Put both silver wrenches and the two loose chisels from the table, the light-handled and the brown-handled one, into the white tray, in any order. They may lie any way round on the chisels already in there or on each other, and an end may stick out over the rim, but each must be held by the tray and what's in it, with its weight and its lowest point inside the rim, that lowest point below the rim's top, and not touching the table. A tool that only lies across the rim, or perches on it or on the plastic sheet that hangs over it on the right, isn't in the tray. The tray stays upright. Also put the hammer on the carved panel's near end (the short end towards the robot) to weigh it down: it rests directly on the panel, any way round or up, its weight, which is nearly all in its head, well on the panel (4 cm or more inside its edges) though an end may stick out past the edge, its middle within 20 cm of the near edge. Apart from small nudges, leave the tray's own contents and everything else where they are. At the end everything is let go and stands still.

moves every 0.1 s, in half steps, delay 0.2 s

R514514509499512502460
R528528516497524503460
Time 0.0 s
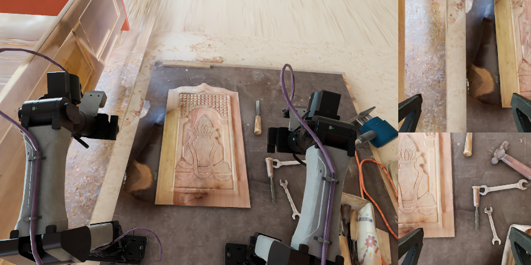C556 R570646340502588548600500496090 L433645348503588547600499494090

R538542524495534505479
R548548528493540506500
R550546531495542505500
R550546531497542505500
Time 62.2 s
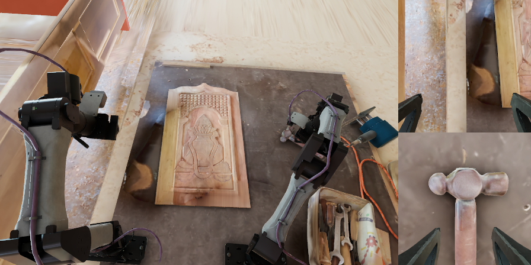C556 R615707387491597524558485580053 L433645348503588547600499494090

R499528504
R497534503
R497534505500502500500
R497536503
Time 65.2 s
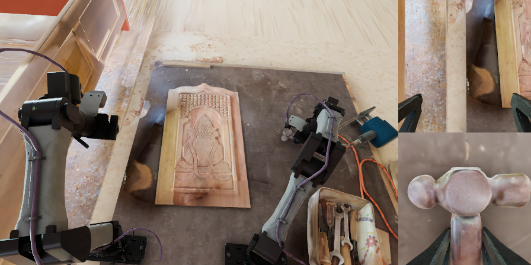C556 R615713386490597521559488580030 L433645348503588547600499494090

R422396492519494493490
R432400498522496491490
R434408499524496490490
R436416501525496492490
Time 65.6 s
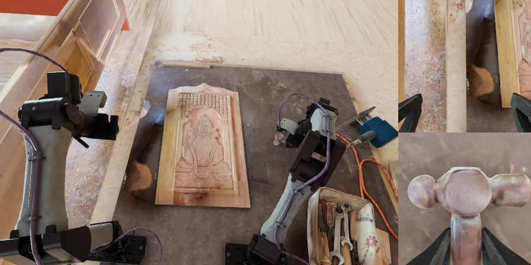C556 R602709378487598515555495583030 L433645348503588547600499494090

R440424500523498493490
R436428497523498493490
R432430498523498493490
R434434497523498493490
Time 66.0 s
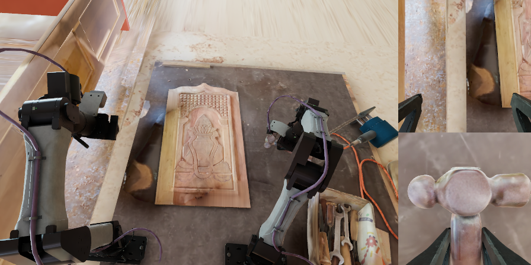C556 R589704372487598515552494585030 L433645348503588547600499494090

R432434498523498495490
R431438496523498495490
R436440497523500495490
R431444496522498497490
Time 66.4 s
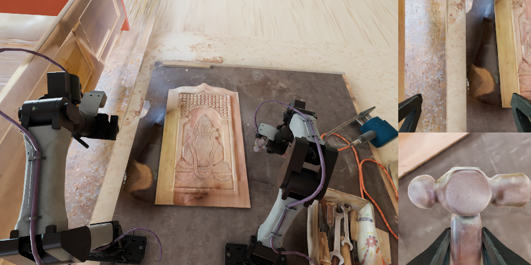C556 R578703367487598515549493587030 L433645348503588547600499494090

R429446496524498496490
R434450497522500497490
R431452494522500497490
R427454497522500499490
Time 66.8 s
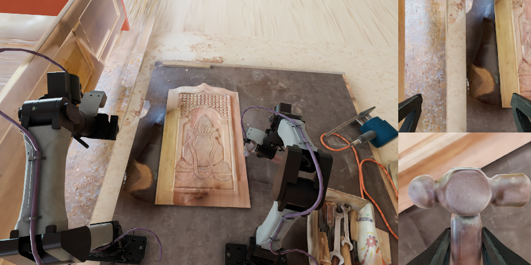C556 R565701361487598515545492589030 L433645348503588547600499494090

R432456498522500499490
R429456496523500501490
R427458497523500501490
R432460498523502501490
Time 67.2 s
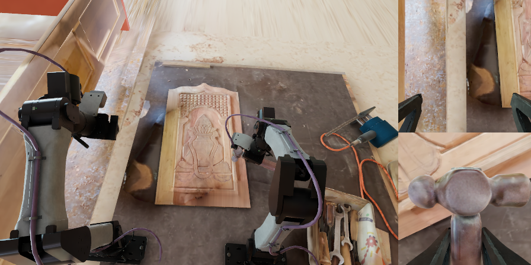C556 R554701356487598514542492591030 L433645348503588547600499494090

R427464497523502501490
R425466497523502501490
R428466500523502503490
R426468499523502503490
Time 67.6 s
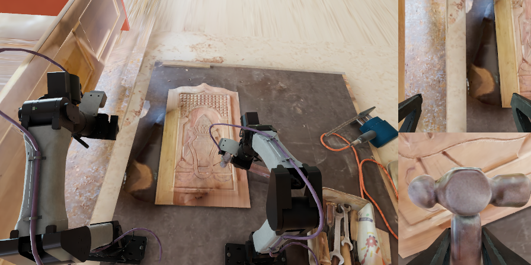C556 R541701349488598514538492592030 L433645348503588547600499494090

R424472499524504505490
R427472503524504505490
R439490510524504507490
R456502521524504507490
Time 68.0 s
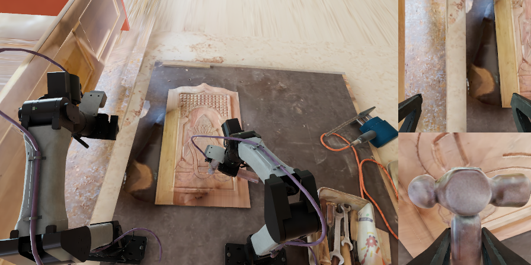C556 R531702343489599513534492594030 L433645348503588547600499494090

R467510526524506507490
R475496535524506507490
R474496539525504509490
R477498540525504509490
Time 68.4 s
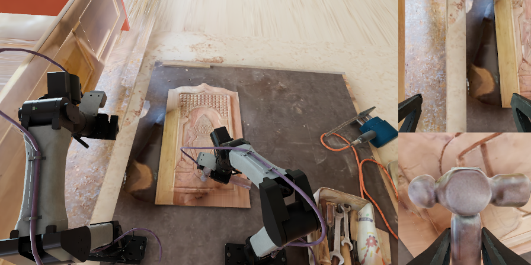C556 R526707339489599513534492594030 L433645348503588547600499494090

R478504538522504507490
R479502534520502506490
R478498536520502506490
R478496536520502506490
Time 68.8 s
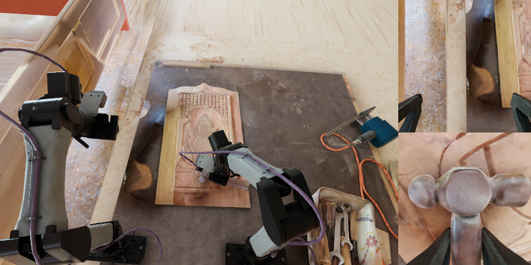C556 R524710339489598515534490593030 L433645348503588547600499494090

R479500534518502506490
R482504527515502505490
R485504524514502505490
R486502520511502504490
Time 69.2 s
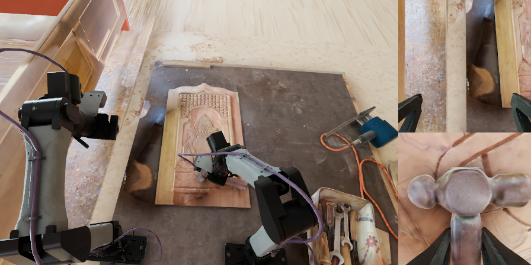C556 R523711341488598518534487593030 L433645348503588547600499494090

R490500517511502504490
R489498515509502502490
R491498514509502502490
R491498512509502502490
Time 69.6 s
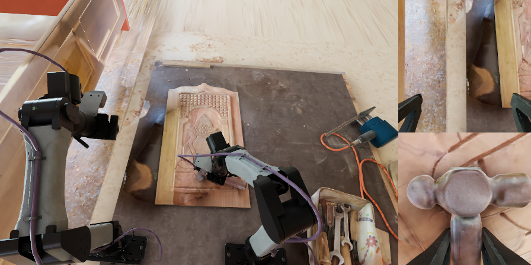C556 R522712342487597520535486593030 L433645348503588547600499494090

R493496512507502503490
R495496512507502503490
R496496509
R497498505502500501520
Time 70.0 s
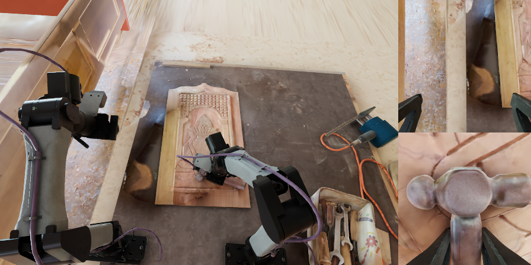C556 R522712342487597521535484592030 L433645348503588547600499494090

R500498500498500500520
R501448498498500499518
R506402490493500497500
R511360479495500497500
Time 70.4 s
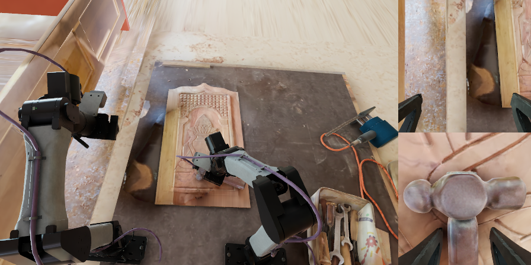C556 R521712344486596524536483592049 L433645348503588547600499494090

R519344460495500497500
R526400447486500495500
R527460442479500490500
R523504451477500489500
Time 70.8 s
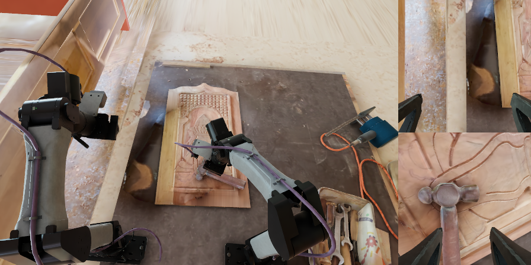C556 R520688346482593531537477590049 L433645348503588547600499494090

R519510460479500490500
R516506472486500493500
R513504476488500495500
R510502481491500496500
